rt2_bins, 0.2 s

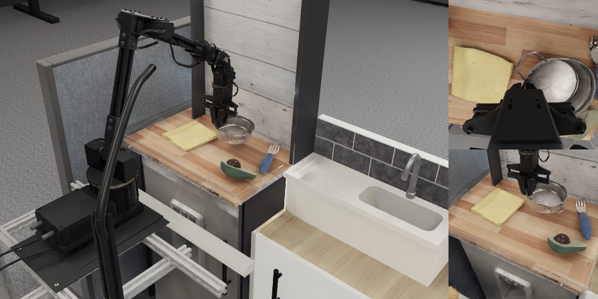R 346 40 70, -1 2 -100, 15 -99 -2, 6. Camera -454 -722 657, 63 58 -52, 68 -73 0

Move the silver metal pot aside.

0 143 125 118 127 128 112 255
